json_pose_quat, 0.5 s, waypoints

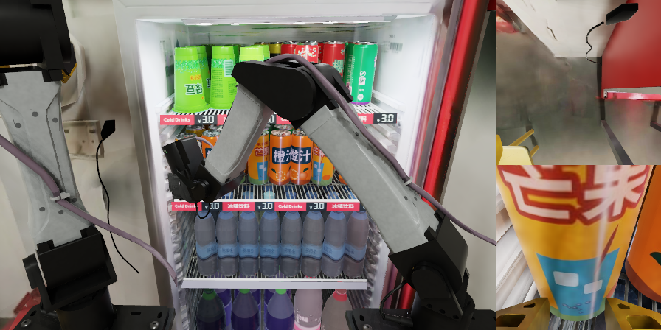R 412 171 28, 90 23 -36, 25 -97 1, 30. L 270 402 308, 48 4 -87, 3 -100 -3, 94. Camera -310 2 371, 93 3 -38, 3 -100 -1
{"right": {"position": [0.412, 0.171, 0.028], "rotation": [0.070, -0.816, -0.107, -0.564], "gripper": 0.030}, "left": {"position": [0.270, 0.402, 0.308], "rotation": [0.016, -0.968, -0.012, -0.250], "gripper": 0.094}}

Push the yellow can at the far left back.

{"right": {"position": [0.437, 0.165, 0.028], "rotation": [0.051, -0.818, -0.072, -0.569], "gripper": 0.031}, "left": {"position": [0.270, 0.403, 0.309]}}
